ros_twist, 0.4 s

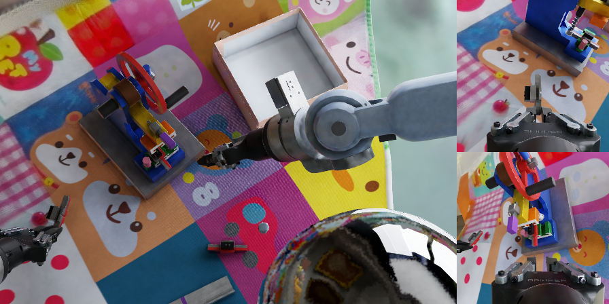R 414 -31 129, 37 54 -76, 24 -84 -48, 17. L 419 247 72, 35 -47 -81, -63 -76 17, 10. Camera 33 93 1113, 35 -15 -92, -40 -92 0

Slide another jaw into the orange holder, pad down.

right_twist: {linear: {x: -0.030, y: -0.057, z: 0.031}, angular: {x: 0.46, y: 0.11, z: -0.04}}
right_gripper: {position: 0.016}
left_twist: {linear: {x: -0.075, y: -0.063, z: 0.052}, angular: {x: -0.44, y: 0.13, z: 0.26}}
left_gripper: {position: 0.000}
